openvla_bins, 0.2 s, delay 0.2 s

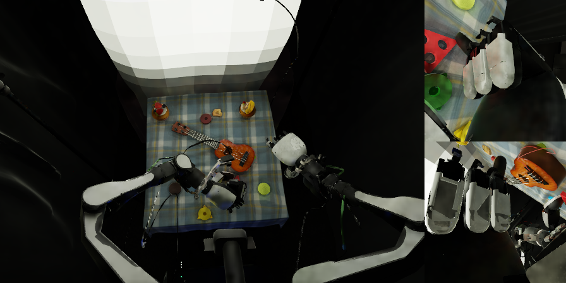R 238 55 1082, -41 34 84, 49 86 -11, 93, tips 37 135 71, 40 13 87, 26 79 3, 39 82 -12, 57 74 -22. L 88 150 1082, 45 -6 89, 63 73 -26, 44, tips 22 -107 82, 23 -41 88, 19 -76 14, 35 -76 4, 52 -75 -7. Camera 1095, -1 -37 -93

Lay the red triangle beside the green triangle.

128 128 128 128 128 128 255 128 128 128 128 128 128 128 128 128 128 128 128 128 128 128 128 129 132 128 128 128 104 128 128 128 128 128 128 128 128 128 128 128 128 128 128 128
